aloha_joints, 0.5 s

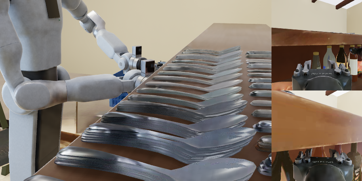R joints -45 91 -14 74 10 -1 78, 639 -159 242, 79 -61 7, -62 -79 0, 51. L joints 85 -26 -7 -102 -51 -34 4, 498 231 230, 85 -52 7, -52 -85 0, 51. Camera 698 -879 494, -29 91 -31, 95 31 0
[1.489, -0.457, -0.118, -1.780, -0.887, -0.589, 0.075, 0.50, -0.777, 1.584, -0.243, 1.283, 0.181, -0.009, 1.362, 0.51]

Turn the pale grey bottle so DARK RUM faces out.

[1.489, -0.457, -0.118, -1.780, -0.887, -0.589, 0.075, 0.51, -0.641, 1.598, -0.311, 1.137, 0.291, 0.040, 1.486, 0.09]
